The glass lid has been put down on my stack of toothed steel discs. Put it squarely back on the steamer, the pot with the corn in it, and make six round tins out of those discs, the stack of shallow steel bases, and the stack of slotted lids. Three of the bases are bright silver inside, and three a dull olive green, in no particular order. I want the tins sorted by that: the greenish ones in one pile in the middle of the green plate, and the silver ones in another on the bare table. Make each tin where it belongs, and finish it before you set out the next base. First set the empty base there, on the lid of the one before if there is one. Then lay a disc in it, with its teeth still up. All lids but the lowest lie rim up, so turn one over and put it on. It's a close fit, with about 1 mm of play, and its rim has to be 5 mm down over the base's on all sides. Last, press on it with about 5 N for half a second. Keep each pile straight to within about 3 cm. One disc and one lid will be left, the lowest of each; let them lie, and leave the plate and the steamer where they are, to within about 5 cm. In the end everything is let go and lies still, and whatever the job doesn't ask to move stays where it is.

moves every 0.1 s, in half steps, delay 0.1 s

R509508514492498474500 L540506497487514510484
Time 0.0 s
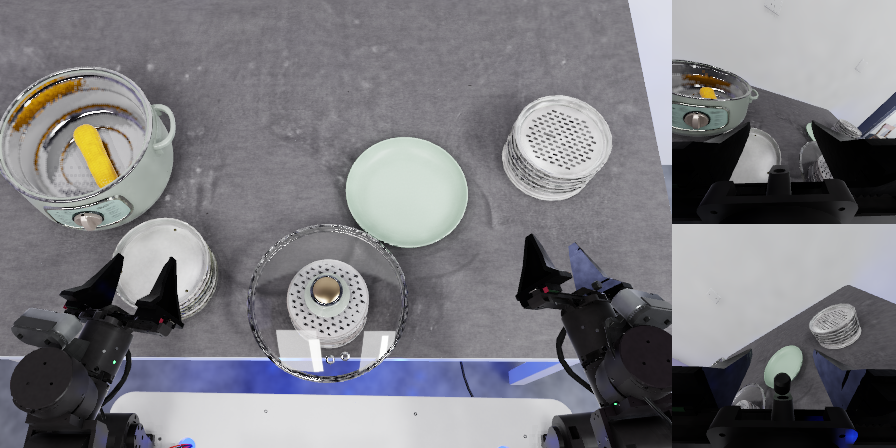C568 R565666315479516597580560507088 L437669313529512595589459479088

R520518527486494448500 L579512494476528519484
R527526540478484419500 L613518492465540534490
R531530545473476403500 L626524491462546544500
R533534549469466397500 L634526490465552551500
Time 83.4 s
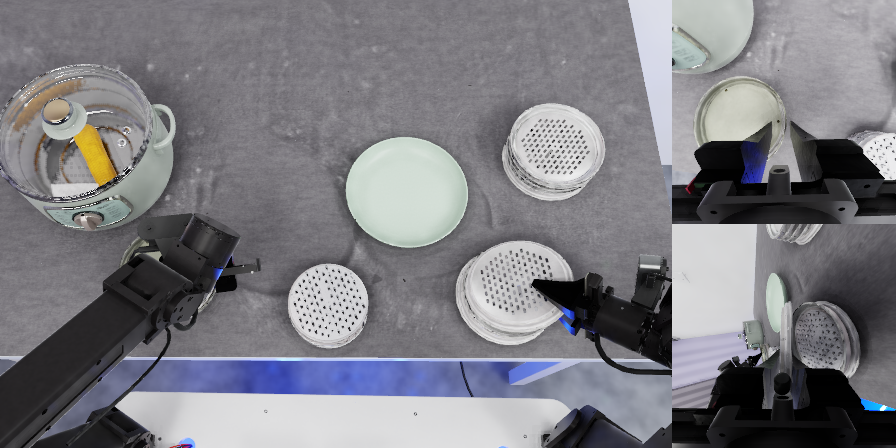C568 R567695308426540555530592474006 L448703320492589545599502513025

L508518506
L508506503
L506500502
L504502501
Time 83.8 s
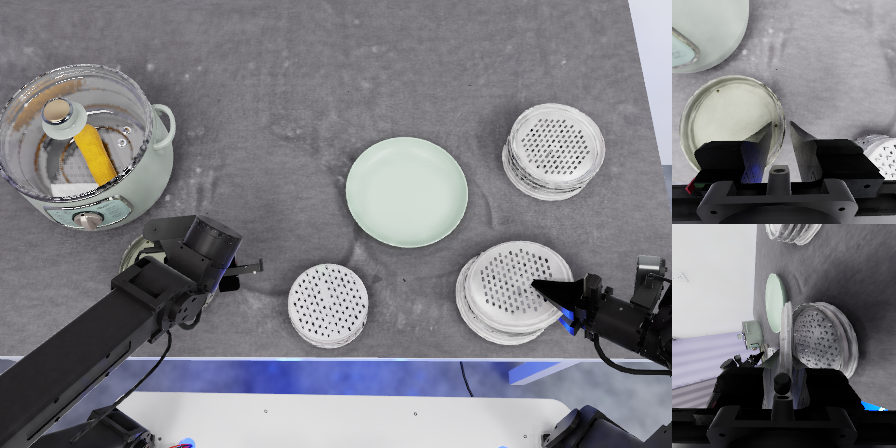C568 R567696309426540555531592475006 L449706321493589546599502512025

L504502501
L506502499
hold
hold
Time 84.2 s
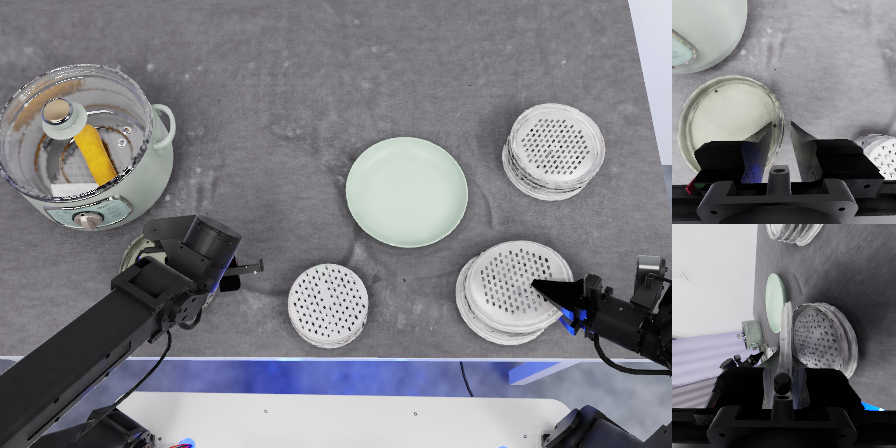C568 R567696309426540555531592475006 L449706321494589546599501512025

hold
R499504502498500499540
R499508502496500495540
R498510503490500487540
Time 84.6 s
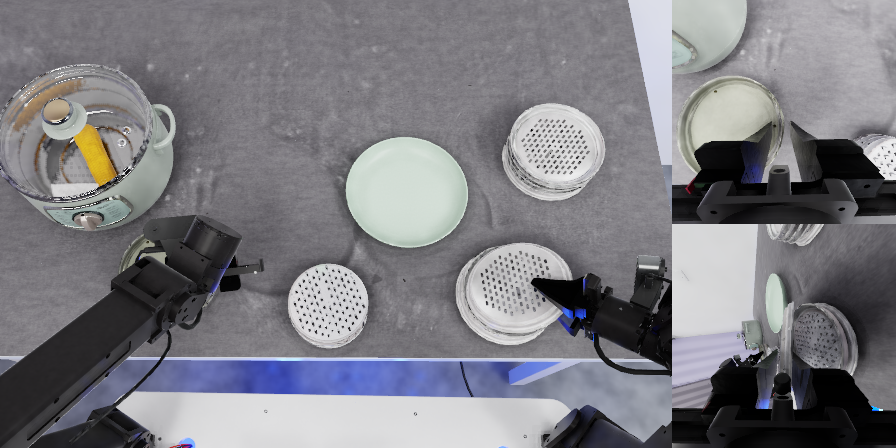C568 R567696309427540555532592475024 L449706321494589546599501512025

R496510502481502479525
R498510503477502473512
R501510506474504471500
R505512504474504471500
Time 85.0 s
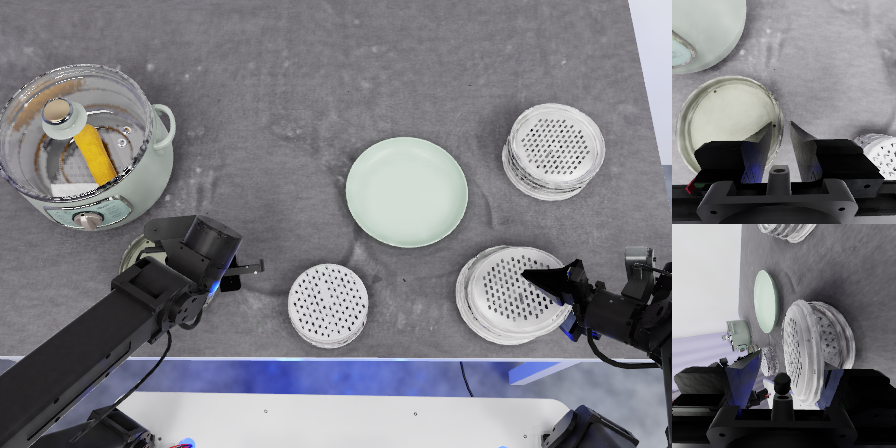C568 R566697309432554550544584468058 L449706321494589546599501511025

R507514500476504472500
R516514492479504477500
R525512483484504481500
R529508481488502486500
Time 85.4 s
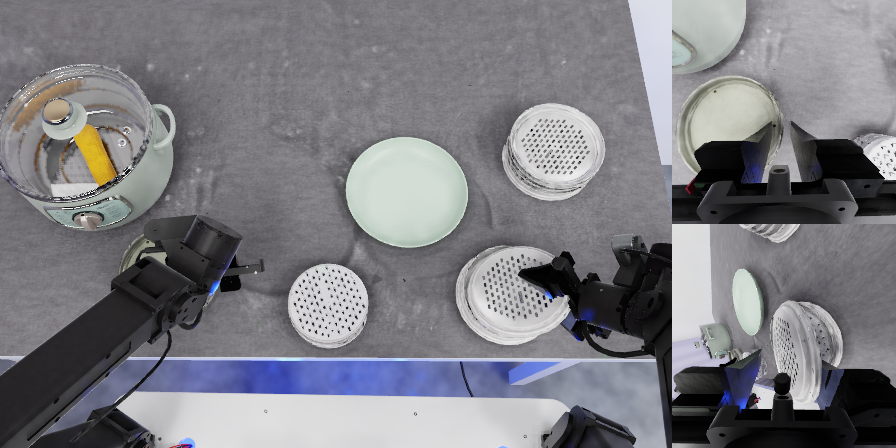C568 R567699309442570542556572458059 L449706321494589546599501511025

R529506481491502488500
R526508482491500488500
R523512482491500486500
R520514487484500478500
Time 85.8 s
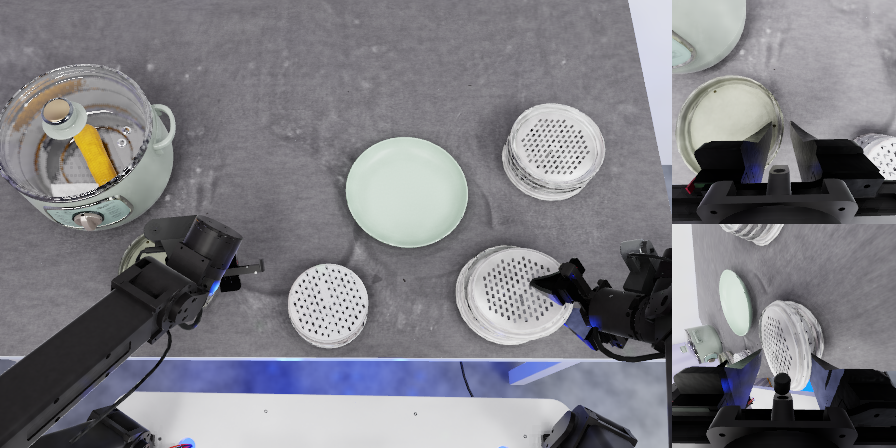C568 R572700305447576539560565453059 L449706321494589546599501511025

R517516490479500472500
R520518490475502467500
R522522487472504464500
R523520479477504471500
